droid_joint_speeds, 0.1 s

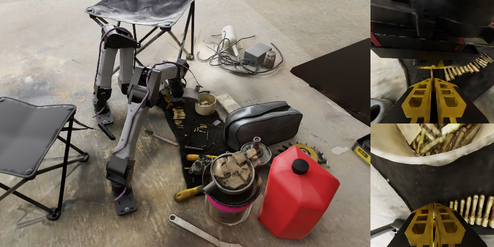R joints 47 138 113 -52 4 73, 360 143 13, 21 12 -97, -41 -89 -20, 2. L joints 3 109 10 69 31 16, 320 164 11, 78 -47 -42, -52 -86 0, 6. Camera 2 -897 967, 24 67 -70, 94 -34 0

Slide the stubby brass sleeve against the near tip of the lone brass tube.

[0.00, 0.01, 0.01, -0.01, 0.00, 0.00, 1.00, 0.00, 0.00, 0.00, 0.00, 0.00, 0.00, 1.00]
